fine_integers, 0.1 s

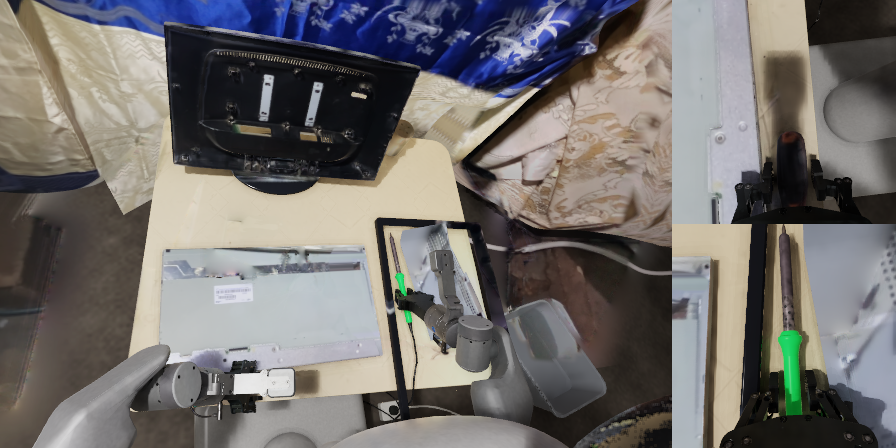R 339 -250 19, 57 1 -82, 2 -100 1, 24. L 178 113 22, -3 -57 -82, -100 6 -1, 36. Camera 147 195 856, 39 -31 -87, -13 -95 28
33932,-25026,1872,-29936,-396,-9448,2446,17758,11344,2195,18116,-19234,5773,3572

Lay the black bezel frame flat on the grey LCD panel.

34013,-24954,1878,-29918,-360,-9424,2732,17586,11406,2005,18120,-19197,5662,3672
